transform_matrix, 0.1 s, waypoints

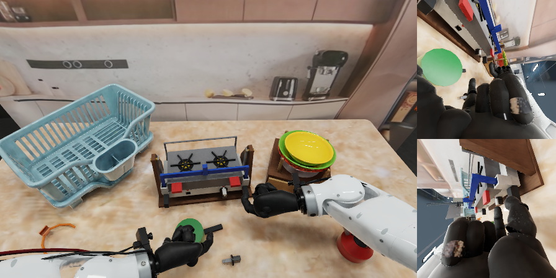R 453 -126 94, 64 35 -68, 32 -93 -18, 24, tips -4 -135 184, -6 -164 184, -10 -140 106, 3 -137 95, 18 -130 87. L 345 54 106, 78 5 -62, 12 -99 8, 90, tips -43 99 185, -39 211 186, -15 141 92, 4 140 85, 17 139 82. Camera 92 -13 692, 70 2 -71, 2 -100 -1
right matrix: 0.695 0.320 0.643 0.453 0.103 -0.930 0.352 -0.126 0.711 -0.179 -0.680 0.094; gripper: 0.024; thumb: -0.004 -0.135 0.184; index: -0.006 -0.164 0.184; middle: -0.010 -0.140 0.106; ring: 0.003 -0.137 0.095; little: 0.018 -0.130 0.087
left matrix: 0.609 0.123 0.784 0.345 0.139 -0.989 0.046 0.054 0.781 0.081 -0.619 0.106; gripper: 0.090; thumb: -0.043 0.099 0.185; index: -0.039 0.211 0.186; middle: -0.015 0.141 0.092; ring: 0.004 0.140 0.085; little: 0.017 0.139 0.082

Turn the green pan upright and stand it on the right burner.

right matrix: 0.699 0.318 0.640 0.454 0.106 -0.931 0.348 -0.126 0.707 -0.176 -0.685 0.095; gripper: 0.029; thumb: -0.003 -0.136 0.183; index: -0.006 -0.163 0.183
left matrix: 0.603 0.123 0.788 0.344 0.137 -0.989 0.050 0.056 0.786 0.078 -0.613 0.104; gripper: 0.093; thumb: -0.043 0.100 0.186; index: -0.038 0.210 0.186
